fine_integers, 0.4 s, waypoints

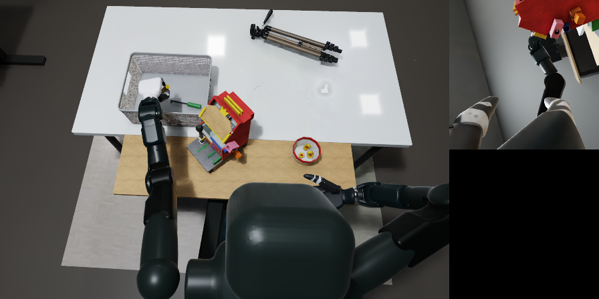R 293 -170 235, 37 90 23, -28 35 -89, 54, tips -27 42 215, -20 110 209, -28 67 143, -46 80 131, -69 90 130. L 695 319 165, 60 -25 -76, 75 52 42, 18, tips 8 74 218, 2 114 213, 16 73 152, 34 84 140, 58 94 142. Camera 22 49 1137, 39 3 -92, 3 -100 -1
29259,-17032,23462,-12274,5219,129,5365,-2665,4167,21527,-2023,10999,20925,-2790,6674,14307,-4575,7988,13069,-6919,8980,13001,69531,31879,16541,12717,20789,1406,1820,830,7431,21754,216,11365,21345,1571,7301,15247,3415,8416,14041,5817,9426,14235

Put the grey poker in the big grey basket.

29250,-17032,23463,-12261,5229,137,5955,-2675,4209,21528,-2027,10979,20923,-2790,6674,14307,-4575,7989,13069,-6920,8980,13002,70106,31951,12302,12840,20861,1489,0,824,7404,21759,213,11378,21347,1569,7302,15243,3415,8416,14041,5813,9427,14225
